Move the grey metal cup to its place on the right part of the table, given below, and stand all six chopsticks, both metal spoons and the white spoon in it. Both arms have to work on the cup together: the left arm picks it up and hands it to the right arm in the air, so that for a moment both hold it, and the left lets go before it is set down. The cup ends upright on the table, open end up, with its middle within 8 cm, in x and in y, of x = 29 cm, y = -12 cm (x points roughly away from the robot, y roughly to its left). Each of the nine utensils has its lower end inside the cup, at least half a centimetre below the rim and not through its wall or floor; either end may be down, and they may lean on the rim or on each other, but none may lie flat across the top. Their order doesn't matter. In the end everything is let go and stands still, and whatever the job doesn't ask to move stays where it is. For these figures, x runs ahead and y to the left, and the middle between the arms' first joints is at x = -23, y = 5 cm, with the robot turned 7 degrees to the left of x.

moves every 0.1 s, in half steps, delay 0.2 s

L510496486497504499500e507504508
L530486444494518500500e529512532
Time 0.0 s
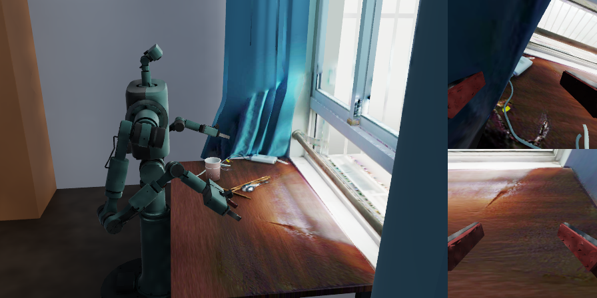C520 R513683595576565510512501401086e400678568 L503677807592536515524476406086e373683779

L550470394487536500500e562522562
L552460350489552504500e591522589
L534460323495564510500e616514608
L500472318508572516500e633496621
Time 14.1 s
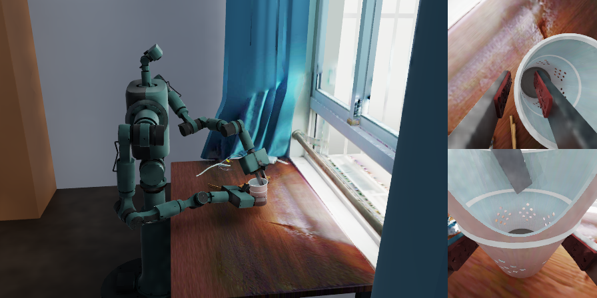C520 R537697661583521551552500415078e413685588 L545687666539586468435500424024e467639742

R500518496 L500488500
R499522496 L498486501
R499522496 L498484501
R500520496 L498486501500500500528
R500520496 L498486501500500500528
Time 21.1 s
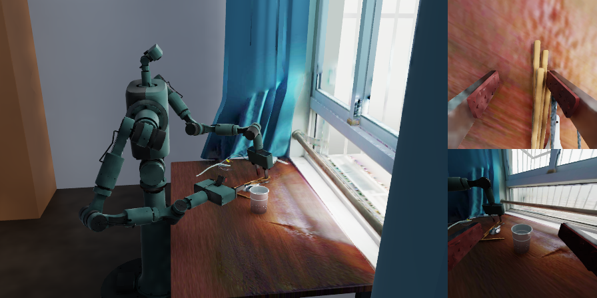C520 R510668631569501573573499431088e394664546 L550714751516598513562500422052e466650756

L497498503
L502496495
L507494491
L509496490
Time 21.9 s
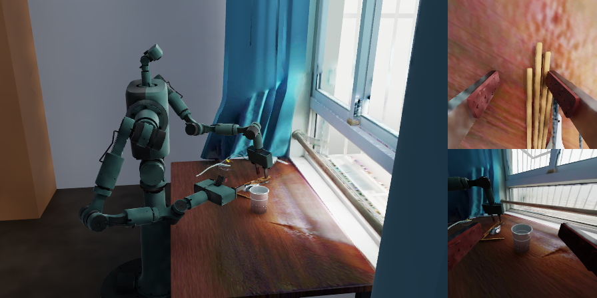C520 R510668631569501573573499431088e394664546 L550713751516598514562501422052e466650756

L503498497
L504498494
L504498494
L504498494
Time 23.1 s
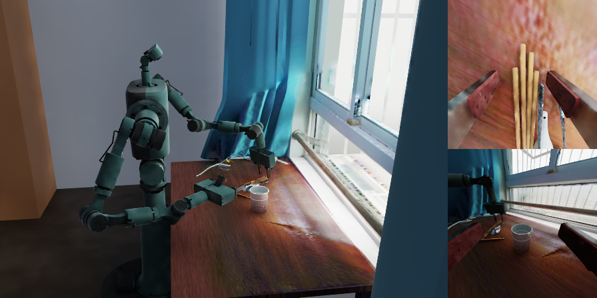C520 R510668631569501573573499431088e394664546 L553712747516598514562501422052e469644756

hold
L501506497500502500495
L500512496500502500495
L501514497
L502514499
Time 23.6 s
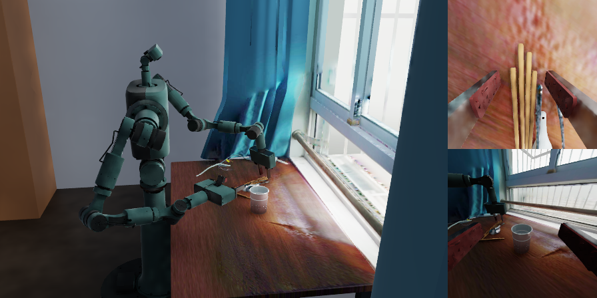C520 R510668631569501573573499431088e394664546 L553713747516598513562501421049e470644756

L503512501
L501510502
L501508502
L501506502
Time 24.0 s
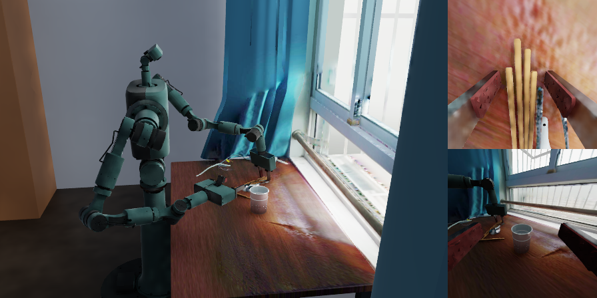C520 R510668631569501573573499431088e394664546 L553715746516598513561501421048e470643756

L500502500500498500460
L500500500499498498460
L500500500500500500468
L500502500501500502475
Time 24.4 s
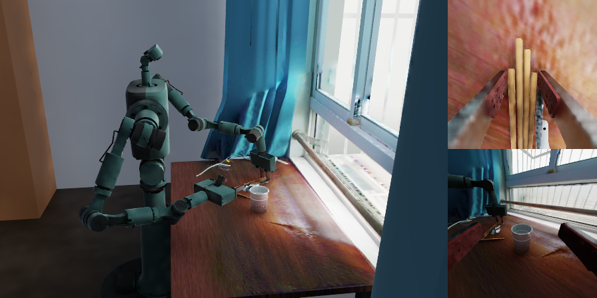C520 R510668631569501573573499431088e394664546 L554716746517598513562500422029e470643756

L503500501500500500475
L500500500500500500475
L498496501500510500490
L500494500500520500490
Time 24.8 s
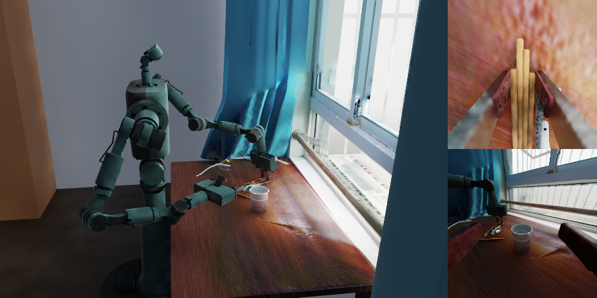C520 R510668631569501573573499431088e394664546 L554716746516598513562500422026e470643756

L497488499500512500490
L500480500
L502478499
L500476500
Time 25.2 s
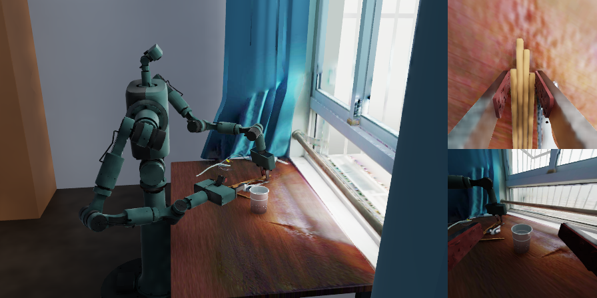C520 R510668631569501573573499431088e394664546 L554714747518598511555500417026e469645756

L500476500
L500478500
L500488500
hold
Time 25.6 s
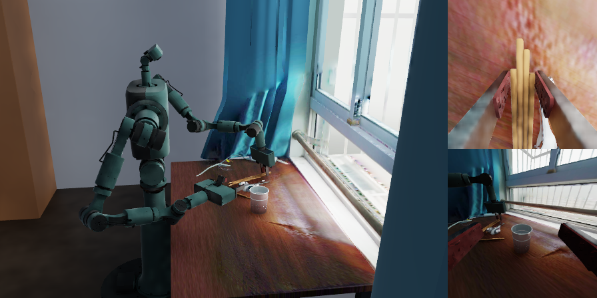C520 R510668631569501573573499431088e394664546 L553709747518598511555500417026e469645756

hold
hold
L512492487499504496490e504494499
L541468455498518484490e504488494
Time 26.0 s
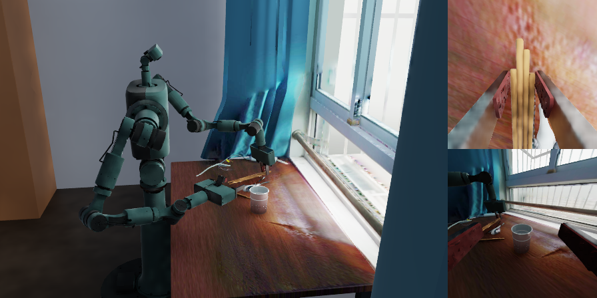C520 R510668631569501573573499431088e394664546 L553708747518598511555500417026e469645755

L571436411497534469490e506482487
L588404366495548457490e508474482
L591372327493560447490e509470478
L574348293495568442490e509464473
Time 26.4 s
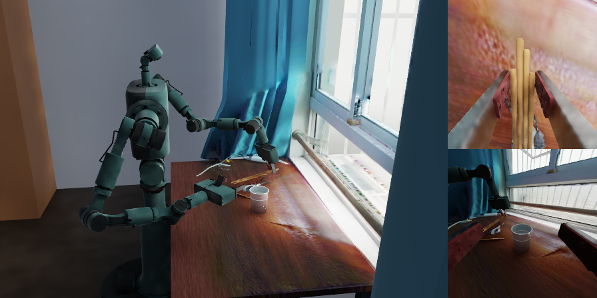C520 R510668631569501573573499431088e394664546 L564698733535594505538491408026e470642753

L544332270496572439490e508460469
L507326262496572438490e503462469
L466332269495568442490e501466470
L439352292497562448490e500468472
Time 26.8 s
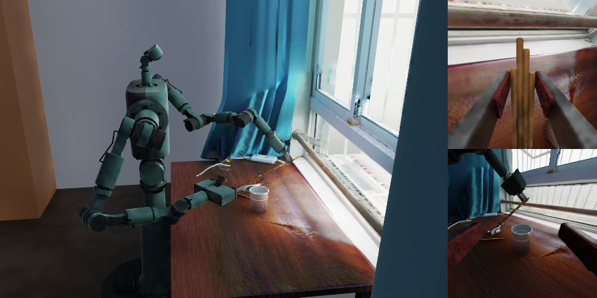C520 R510668631569501573573499431088e394664546 L577664686567569473480483404026e471635748

L427378329498552456490e498472477
L433412373496538467490e498480484
L456452429497522482490e499490492
L483484477500508494490e499496496
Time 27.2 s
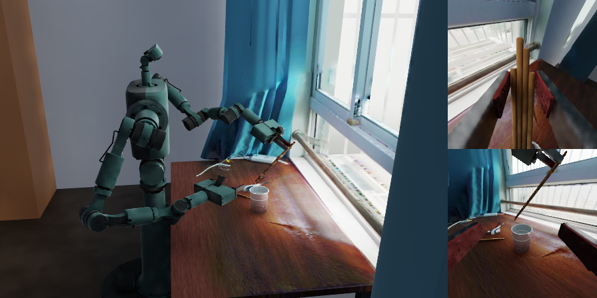C520 R510668631569501573573499431088e394664546 L565634644569542441436497423026e471629742

L499498496
hold
hold
hold
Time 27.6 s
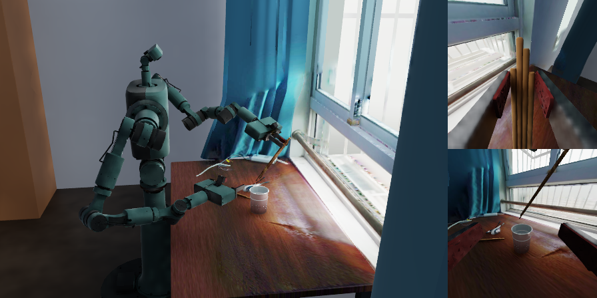C520 R510668631569501573573499431088e394664546 L560629638567537436431500428026e471627741

hold
L497510503499500498490
L492518507497500497490
L493524509497500497490
L493528509497500497490e477548496
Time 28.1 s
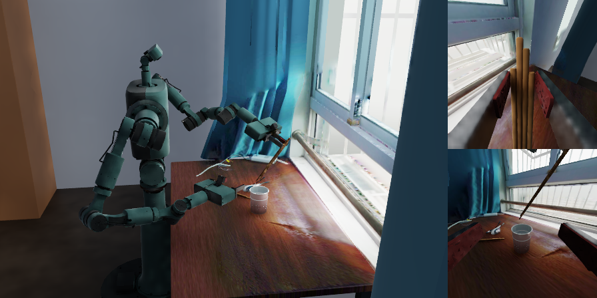C520 R510668631569501573573499431088e394664546 L560630638568536436431500427026e471629741

L492526507e471548492
L490528508497500499490
L492526507497500497490
L493526509497500497490
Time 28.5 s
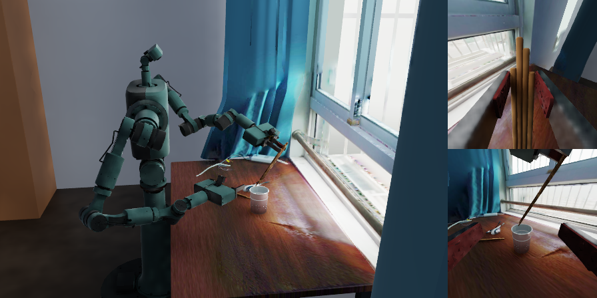C520 R510668631569501573573499431088e394664546 L558636640568533435431500428026e467639742

L492524507497500497490e473540495
L492524507497500497490e469538490
L490526508495500498490
L490526508
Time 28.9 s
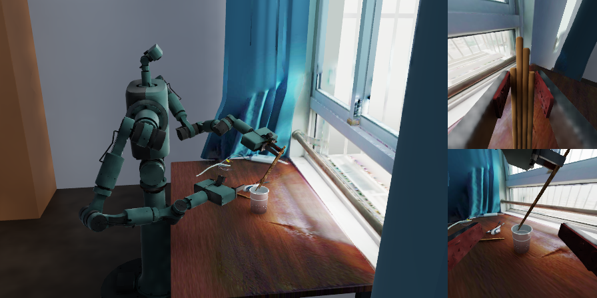C520 R510668631569501573573499431088e394664546 L557641642569530434431501428026e463646743

L492526507497500499490
L492524507497500497490e471530496
L492524507497500497490e467532491
L490530508496498500490
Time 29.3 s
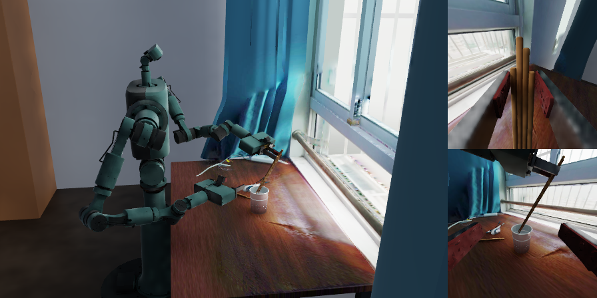C520 R510668631569501573573499431088e394664546 L555646644570527434431501428026e459652744

L490526508497500497490
L492526507497500497490
L493524509497500497490
L492524507497500497490
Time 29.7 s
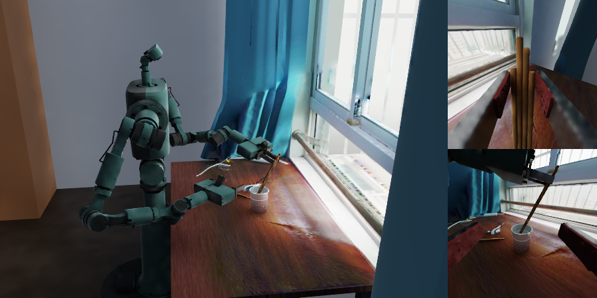C520 R510668631569501573573499431088e394664546 L553651645571523433431501427026e453658743

L492526507497500497490e470522494
L490524508e467520493
L490526508497500499490
L492524507496500495490
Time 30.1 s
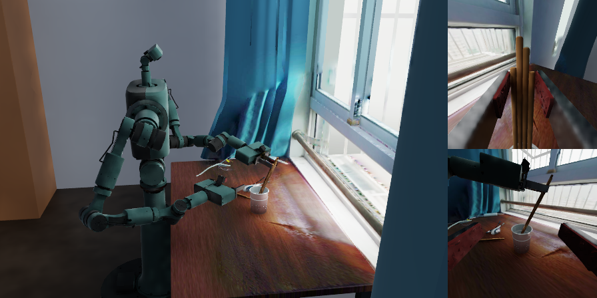C520 R510668631569501573573499431088e394664546 L552656647571520433431501427026e448663744

L495514504
L498506501500500500514
L500502500500500500512
L500500500500500500507
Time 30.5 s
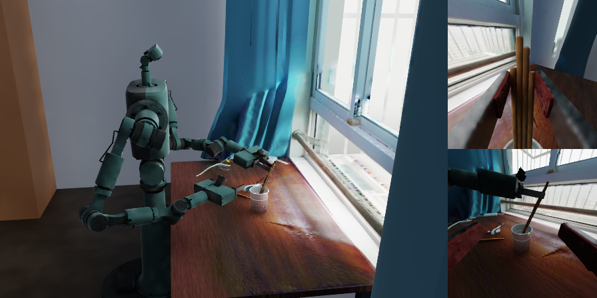C520 R510668631569501573573499431088e394664546 L550659648572517432431501427028e445666744

hold
hold
hold
L494496507508500510500
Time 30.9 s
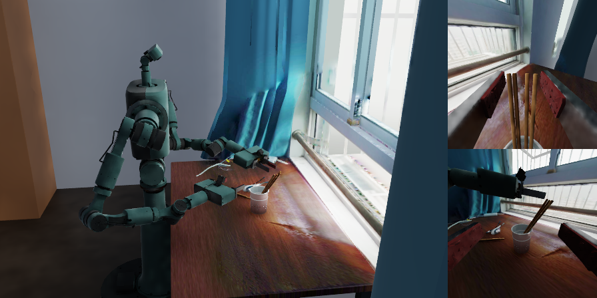C520 R510668631569501573573499431088e394664546 L550659648572517432431501427038e445666744

L487490511518500519500
L488486513520500520500
L488488513519500521500e518472480
L485486512519500521500e512468470
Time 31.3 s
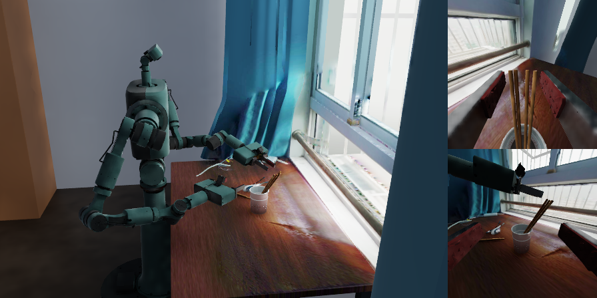C520 R510668631569501573573499431088e394664546 L549658650570529434431500427038e448664745

L485486510519500521500
L487486511520500520500
L487484511520500520500
L486484514519500521500
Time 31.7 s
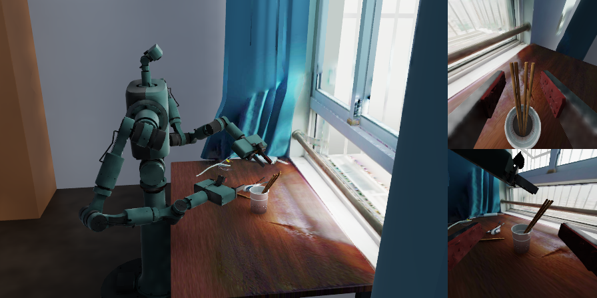C520 R510668631569501573573499431088e394664546 L546656653563549440431500427038e453656741

L486484514519500521500
L491488505511500511500
L499492498
hold
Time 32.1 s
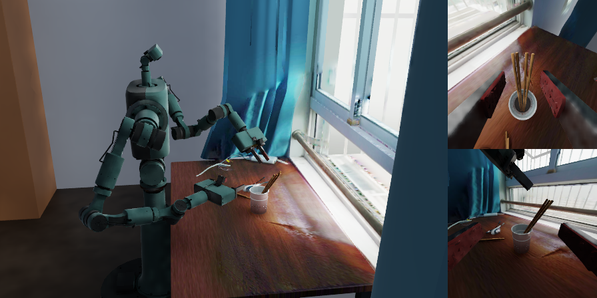C520 R510668631569501573573499431088e394664546 L543653655555565448431500427038e458646736

hold
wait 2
L496520506507502506500e505496502
L484570519520502520500e515484507
L470616545536500538500e528470511
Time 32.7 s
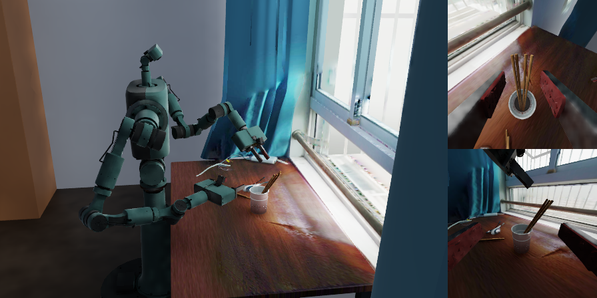C520 R510668631569501573573499431088e394664546 L542654655554567449431500427038e459644736

L460632575544496548500e535460513
L454616594544492548500e533458513
L456584593537490542500e528462511
L473544564523494526500e518474508
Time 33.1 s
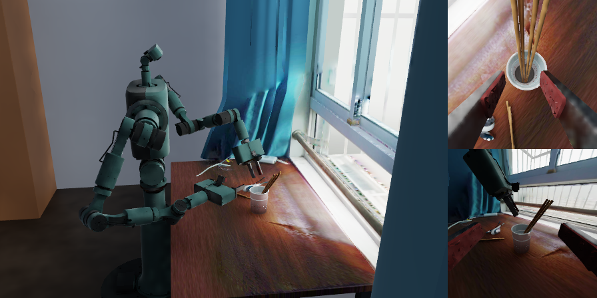C520 R510668631569501573573499431088e394664546 L535679667531591471432499427038e464638738

L490514525510498509500e508490503
L500502504
hold
hold
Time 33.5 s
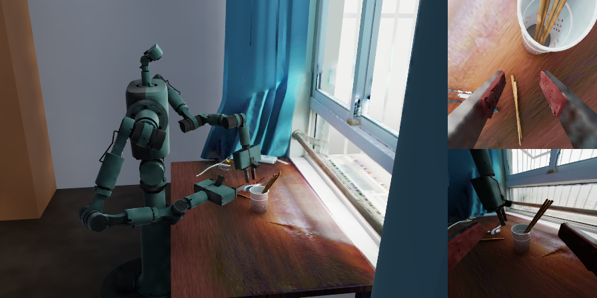C520 R510668631569501573573499431088e394664546 L530688678516598486435500424038e468634739

hold
L493524515505498507500e501502504
L478578549515494518500e505502509
L464610574521490526500e506504511
L469586565517492522500e504502509
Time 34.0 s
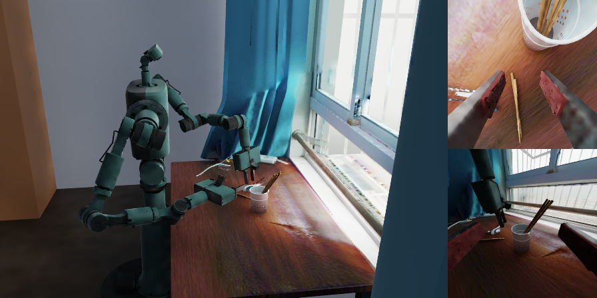C520 R510668631569501573573499431088e394664546 L528693681512599490436500423038e468633739

L487534528507496508500e501500504
L498504505
hold
hold
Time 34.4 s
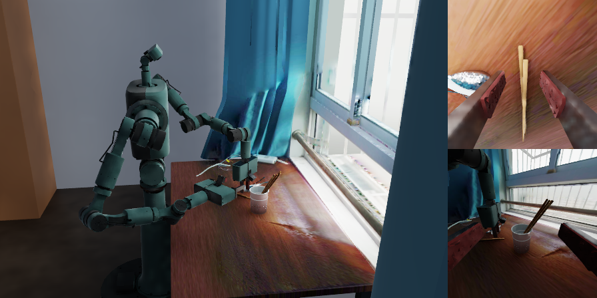C520 R510668631569501573573499431088e394664546 L524707692501600500440500420038e469634741

hold
hold
L502512499499498496488
L502522499495496493488
L501528502495498493495
